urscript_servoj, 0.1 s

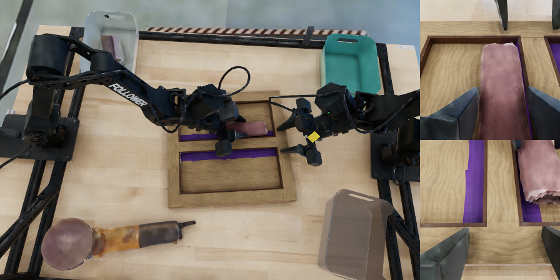R joints -14 79 15 18 -15 -15, 29 -165 35, -9 71 -70, 99 12 0, 56. L joints 7 119 56 29 -1 -1, 56 -52 39, 10 -82 -57, -99 -12 0, 38. Camera -276 25 795, 36 1 -93, 6 -100 1
servoj([-0.2474, 1.3777, 0.2573, 0.3107, -0.2626, -0.2602]) # right
rq_move(74) # right
servoj([0.1212, 2.0785, 0.9832, 0.5038, -0.0092, -0.0161]) # left
rq_move(132) # left

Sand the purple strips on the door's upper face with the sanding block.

rq_move(78) # right
servoj([0.1188, 2.0364, 0.9091, 0.5349, -0.0147, -0.0144]) # left
rq_move(255) # left
